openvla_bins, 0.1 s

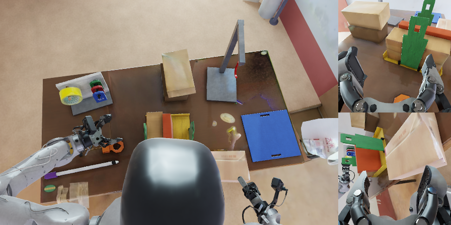R 305 283 1078, -35 -63 69, 54 47 70, 87. L -218 63 1101, 89 -39 22, 45 84 -31, 99. Camera 1224, 1 -35 -93

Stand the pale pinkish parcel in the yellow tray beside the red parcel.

129 136 131 134 122 139 186 128 128 128 128 128 128 211
